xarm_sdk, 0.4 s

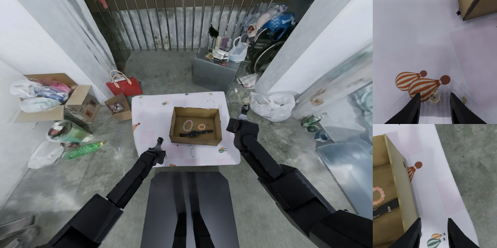R 494 -237 182, 51 -16 -85, -31 -95 -1, 29. L 385 186 18, 39 -12 -91, -31 -95 -1, 33. Base. Camera 218 25 688, 50 0 -87, 1 -100 0
right.set_servo_cartesian([494.3, -236.9, 181.6, -179.4, -32.2, -18.6])
right.set_gripper_position(250)
left.set_servo_cartesian([384.8, 186.2, 18.5, -179.2, -24.2, -18.5])
left.set_gripper_position(278)
base.move(0.0, 0.0, 0.0)

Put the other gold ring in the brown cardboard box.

right.set_servo_cartesian([494.4, -237.1, 181.7, -179.4, -32.2, -18.6])
right.set_gripper_position(258)
left.set_servo_cartesian([386.3, 183.8, 13.3, -179.8, -24.7, -18.5])
left.set_gripper_position(0)
